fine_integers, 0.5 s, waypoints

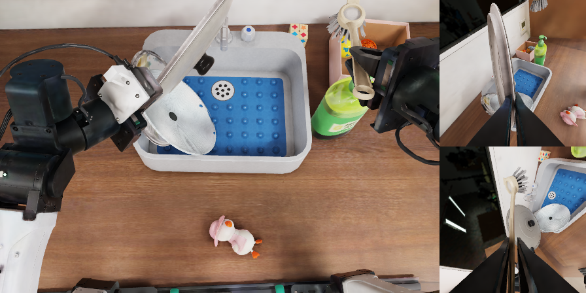R 295 -167 506, 80 39 -45, -51 4 -86, 14. L 319 110 383, 62 -65 -43, -78 -57 -26, 5. Camera 31 16 894, 36 -2 -93, -3 -100 1
29513,-16678,50648,-16088,13273,-5369,1368,31884,10968,38281,20919,-12788,14874,531

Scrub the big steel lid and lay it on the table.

29651,-16590,50500,-16059,13297,-5349,0,33889,10033,33763,13193,-25537,18095,0
